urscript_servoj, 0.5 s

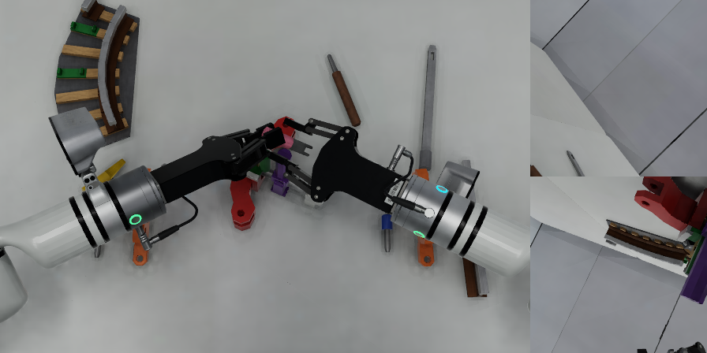R joints 28 101 23 43 27 56 -4, 388 -14 162, 50 86 -9, -79 42 -44, 35. L joints -28 -102 -32 -46 -14 -53 108, 390 7 176, 48 -87 -9, -60 -40 70, 14. Camera 110 14 790, 35 0 -93, 0 -100 0
servoj([0.4969, 1.7714, 0.3988, 0.7569, 0.4626, 0.9735, -0.0750]) # right
rq_move(113) # right
servoj([-0.4814, -1.7820, -0.5631, -0.7993, -0.2525, -0.9205, 1.8814]) # left
rq_move(200) # left

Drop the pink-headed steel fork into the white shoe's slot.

servoj([0.4241, 1.6758, 0.3771, 0.8333, 0.4534, 1.0214, -0.0848]) # right
rq_move(111) # right
servoj([-0.5003, -1.6777, -0.5346, -1.0069, -0.2519, -0.7134, 1.8356]) # left
rq_move(255) # left
